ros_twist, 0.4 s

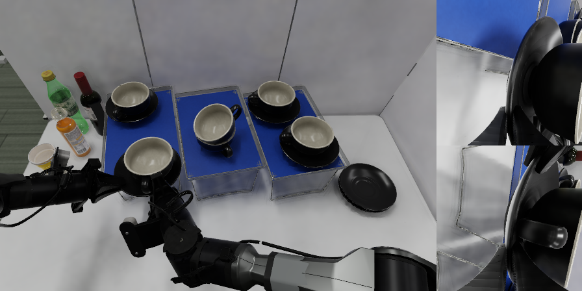R 287 134 200, 76 38 -53, 47 24 85, 4. L 309 231 198, 43 -70 -57, 28 -49 82, 5. Camera 1 8 732, 61 0 -79, 0 -100 0

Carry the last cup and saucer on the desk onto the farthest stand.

right_twist: {linear: {x: 0.104, y: 0.020, z: -0.005}, angular: {x: 0.01, y: -0.01, z: 0.05}}
right_gripper: {position: 0.000}
left_twist: {linear: {x: 0.099, y: 0.022, z: -0.005}, angular: {x: 0.02, y: 0.01, z: 0.05}}
left_gripper: {position: 0.000}
